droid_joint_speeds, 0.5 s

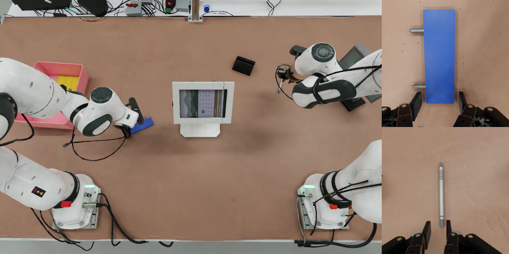R joints 61 7 -48 -149 -20 169 54, 496 -423 105, 31 -10 -95, -35 -94 -2, 27. L joints -27 5 -7 -166 11 171 21, 275 332 11, 0 0 -100, -90 -43 0, 58. Camera -96 30 1036, 36 0 -93, 0 -100 0

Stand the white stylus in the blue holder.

[0.02, 0.00, -0.02, 0.00, -0.02, -0.01, 0.03, 0.70, 0.00, 0.00, 0.00, 0.00, 0.00, 0.00, 0.00, 0.35]
